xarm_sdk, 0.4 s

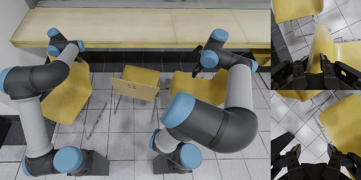R 478 -428 260, -1 0 -100, 70 -72 0, 56. L 763 416 84, 4 -32 -95, -89 42 -18, 19. Camera -81 -11 988, 51 -3 -86, -2 -100 2
right.set_servo_cartesian([478.0, -428.4, 260.5, -179.8, 0.2, 44.3])
right.set_gripper_position(559)
left.set_servo_cartesian([763.0, 415.8, 83.6, -169.4, -15.7, -118.0])
left.set_gripper_position(188)

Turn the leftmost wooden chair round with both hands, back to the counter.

right.set_servo_cartesian([478.1, -428.5, 260.5, -179.8, 0.2, 44.3])
right.set_gripper_position(563)
left.set_servo_cartesian([828.7, 444.9, 90.6, -167.2, -15.6, -111.7])
left.set_gripper_position(39)
